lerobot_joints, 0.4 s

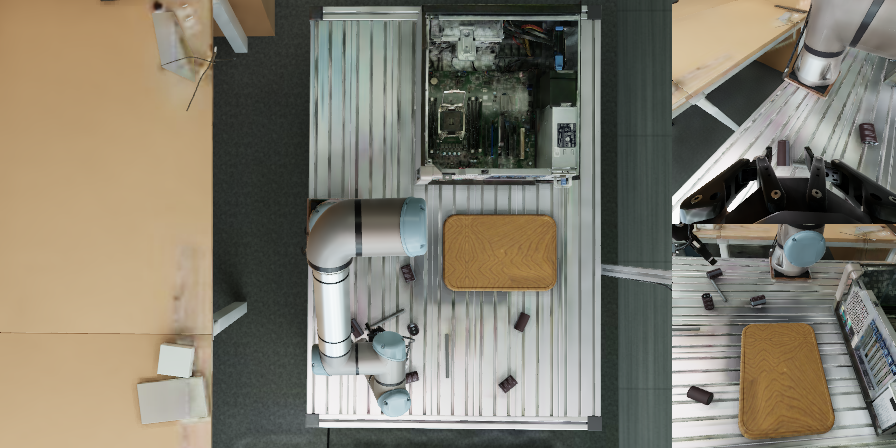R joints 2 -88 127 -103 -105 -28, 73 -293 84, -27 41 -87, 83 56 0, 55. Camera 52 -37 2010, -2 2 -100, 100 1 -2
{"j1.pos": 1.7, "j2.pos": -88.2, "j3.pos": 127.3, "j4.pos": -103.3, "j5.pos": -105.0, "j6.pos": -28.4, "grip.pos": 63}

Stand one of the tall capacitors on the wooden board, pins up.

{"j1.pos": 1.0, "j2.pos": -87.0, "j3.pos": 127.3, "j4.pos": -104.3, "j5.pos": -105.5, "j6.pos": -28.2, "grip.pos": 62}
